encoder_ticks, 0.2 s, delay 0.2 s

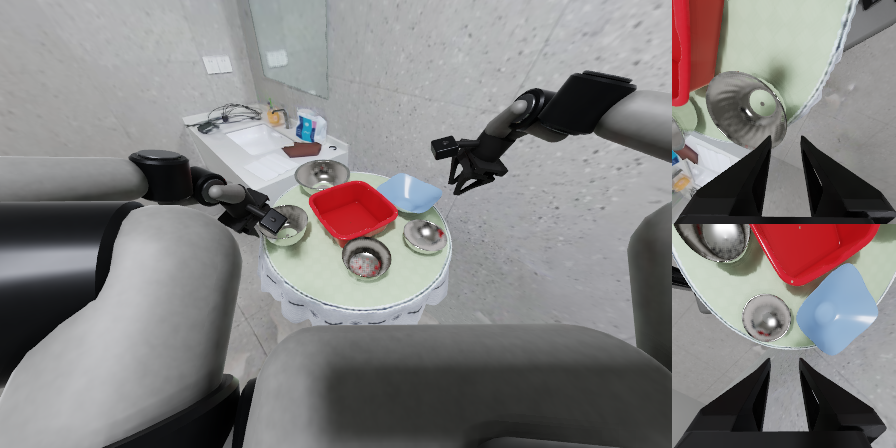R joints -38 82 -19 -137 6 40 -81, 468 -235 199, 14 15 -98, 99 -2 14, 35. L joints -24 106 -23 -144 -3 3 -55, 418 251 105, 21 -11 -97, -84 48 -24, 35. Torso joints 706. Base. Camera 65 60 482, 70 -1 -71, -1 -100 0
1612,2985,1837,484,2115,2507,1125,35,1780,3258,1787,404,2012,2081,1428,35,706,0,0,2048

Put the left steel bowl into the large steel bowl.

1612,2985,1837,484,2115,2507,1125,36,1853,3189,1794,419,1940,2108,1428,30,706,0,0,2048
